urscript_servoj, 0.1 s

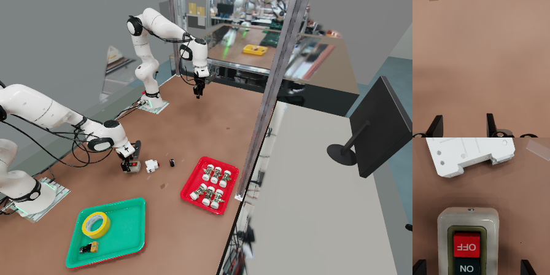R joints 35 16 15 -139 -7 153 26, 301 -141 46, -2 1 -100, 50 -86 -2, 89. L joints 8 -3 -19 -117 -2 113 -10, 521 413 307, -1 0 -100, -1 -100 0, 46. Camera 1007 -563 968, -29 65 -70, 91 42 2
servoj([0.6088, 0.2753, 0.2612, -2.4252, -0.1246, 2.6754, 0.4487]) # right
rq_move(0) # right
servoj([0.1323, -0.0494, -0.3264, -2.0468, -0.0264, 1.9706, -0.1765]) # left
rq_move(122) # left

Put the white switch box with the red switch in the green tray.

servoj([0.6375, 0.3163, 0.2374, -2.4080, -0.1740, 2.7003, 0.5066]) # right
